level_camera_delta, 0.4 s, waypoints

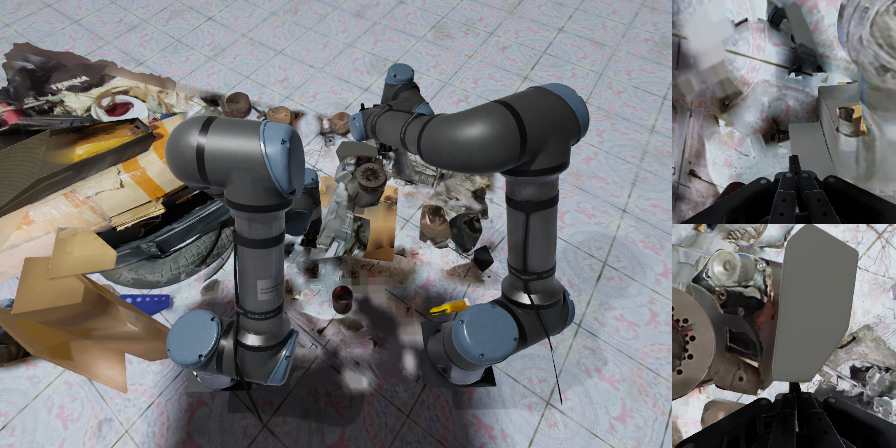R 138 925 840, -8 100 -1, -7 0 100, 0. L -100 1085 563, 1 98 -17, 34 16 93, 0. Camera 1206, -2 86 51, 100 2 0

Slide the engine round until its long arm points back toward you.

R486499509500493500501 L512498495500494499500
